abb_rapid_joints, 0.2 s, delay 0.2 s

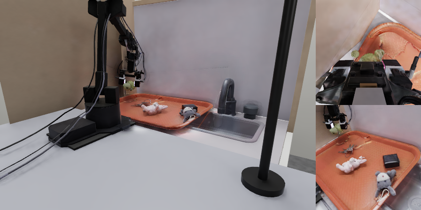R joints 28 15 11 8 65 -10, 286 173 82, -6 10 -99, 57 -81 -12, 41. Camera -368 -502 257, 75 59 -29, 62 -79 -1
MoveAbsJ [27.8,14.7,11.4,7.8,65.1,-10.3], vmax, fine, tool0;
g_MoveTo 40.5;

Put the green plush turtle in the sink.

MoveAbsJ [24.9,11.6,15.6,6.9,64.3,-12.7], vmax, fine, tool0;
g_MoveTo 33.9;
